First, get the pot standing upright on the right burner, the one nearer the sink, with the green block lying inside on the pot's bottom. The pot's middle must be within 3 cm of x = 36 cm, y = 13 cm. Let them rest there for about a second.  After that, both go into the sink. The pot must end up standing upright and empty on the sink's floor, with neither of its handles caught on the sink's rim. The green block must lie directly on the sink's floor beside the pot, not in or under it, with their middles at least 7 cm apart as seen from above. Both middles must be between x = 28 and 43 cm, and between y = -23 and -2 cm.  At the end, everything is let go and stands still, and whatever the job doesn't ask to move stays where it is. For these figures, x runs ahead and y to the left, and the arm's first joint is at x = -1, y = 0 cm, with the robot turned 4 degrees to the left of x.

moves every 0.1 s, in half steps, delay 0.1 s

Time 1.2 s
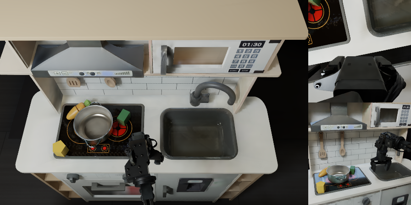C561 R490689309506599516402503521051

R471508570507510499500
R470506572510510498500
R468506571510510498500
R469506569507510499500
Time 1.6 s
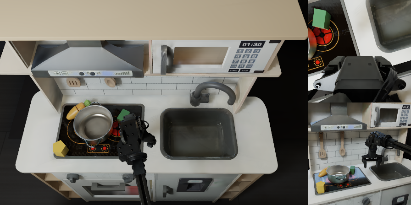C561 R485690322509598519405503530051

R469508569507510499500
R469510569508510497500
R470508567507510499500
R478504543505504498500
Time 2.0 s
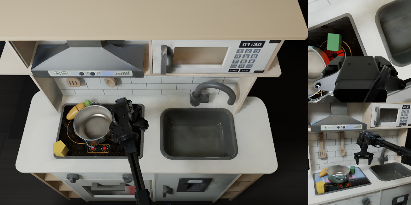C561 R480692336511597522408502538051

R481504535505504498500
R480500537507506499500
R480500537504506500500
R484502528
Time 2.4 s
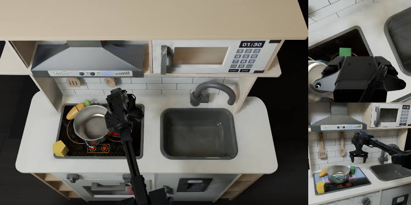C561 R477693344513596525409501542051

R486500522503502497500
R489498517505502498500
R488496514
R488494514504502500500
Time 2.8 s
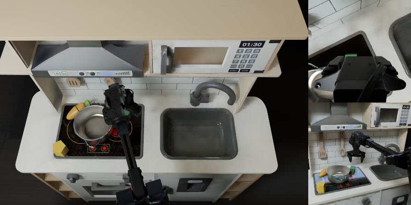C561 R476694348514596525410501544051

R489496515
R488496514503502499500
R491496511
R491496505
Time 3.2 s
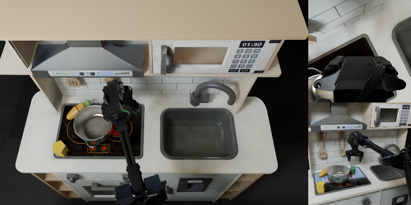C561 R475694351514596525411501546051

R493494501
R496492500
R494490500
R494490500
R494490500
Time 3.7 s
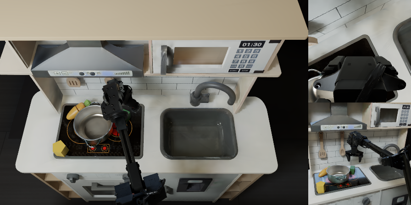C561 R475695352514596525411501546051

R494494498
R498494499
hold
hold
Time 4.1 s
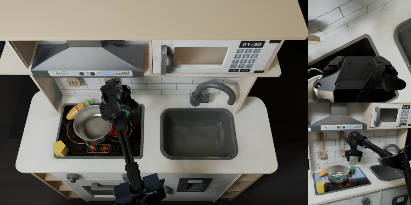C561 R474694352514596526411501546051

R498518499
R494540498
R494552498499500502500
R494554498495500502500
R497546497492500503500
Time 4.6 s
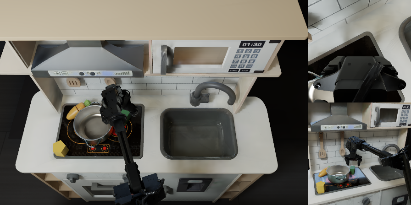C561 R473702351515596524412502547051

R498544499491500507500
R500528500493500506464
R500518500496500505464
R498512499497500503477
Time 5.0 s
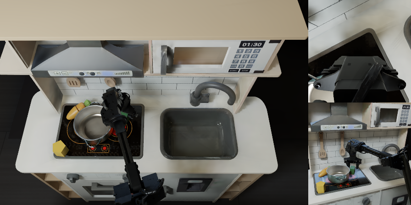C561 R473705351514596522411502546032

R498510499497498503490
R498510499498498504490
R498512499498500504490
R497492497501500503490
R499472493504500500490
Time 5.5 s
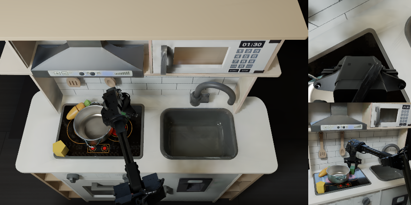C561 R472705351513597523412501547025

R500440489509500499490
R499414487515498500490
R503414488515500500490
R499422491516500502490
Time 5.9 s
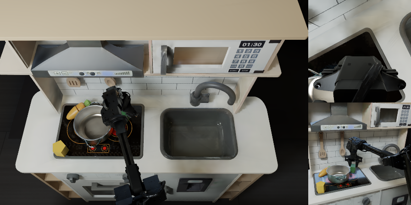C561 R473700350512596524412499547025

R500454494511500500490
R503474497505500498490
R505480498
R504484500
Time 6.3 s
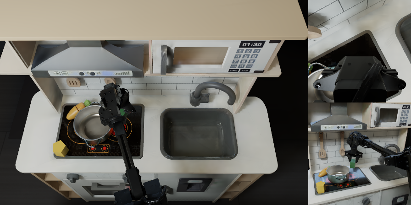C561 R472694349511595528412496547025

R503486499
R503486499
R501488498
R503490499
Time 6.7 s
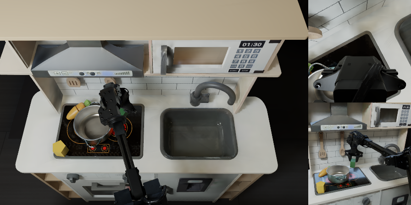C561 R472693349512595529412497547025

R503494499
hold
hold
hold
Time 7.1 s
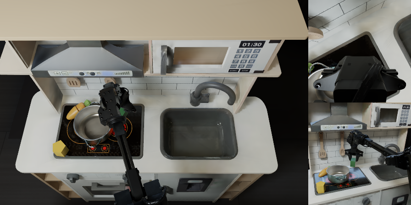C561 R473692349512595530412496547025

hold
R488488488500496500490
R475476477500492500490
R458480476499476497490
R444490483499462497490
R440500488497460497490
